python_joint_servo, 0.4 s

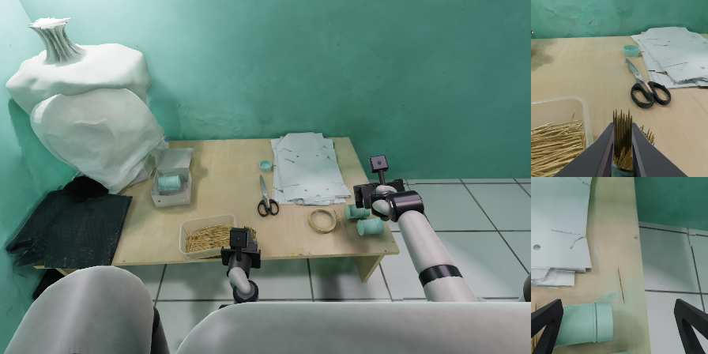R joints 6 14 -1 -98 0 40 0, 594 -271 121, 75 -12 -65, 2 -98 20, 89. L joints 36 2 -4 -96 -10 -20 -4, 470 117 79, 98 -10 -16, -10 -100 1, 14. Torso joints 303. Base. Camera 64 62 733, 69 0 -72, 0 -100 0
right.servo_j([0.096, 0.246, -0.011, -1.713, 0.008, 0.705, 0.005])
right.gripper.move(0.089)
left.servo_j([0.636, 0.035, -0.069, -1.668, -0.181, -0.351, -0.070])
left.gripper.move(0.014)
torso.move(0.303)
base.move(0.000, 0.000, 0.000)

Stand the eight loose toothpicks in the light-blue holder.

left.servo_j([0.626, 0.024, -0.069, -1.657, -0.191, -0.360, -0.058])
left.gripper.move(0.012)
